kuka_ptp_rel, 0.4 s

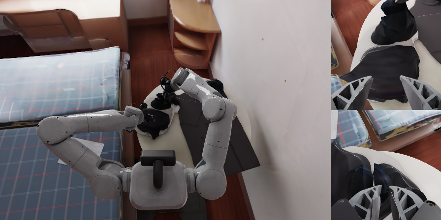R joints -152 77 125 -67 102 20 39, 556 -10 187, 17 47 -87, 94 -34 0, 13. L joints 136 43 -136 -131 -148 19 46, 391 94 199, 46 -19 -87, -37 -93 0, 43. Camera -84 -33 1200, 46 1 -89, 1 -100 -1

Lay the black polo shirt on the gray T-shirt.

R: PTP_REL {A1 2.32, A2 -0.14, A3 0.22, A4 0.19, A5 0.04, A6 1.51, A7 2.03}
R: GRIP(0.0)
L: GRIP(43.5)
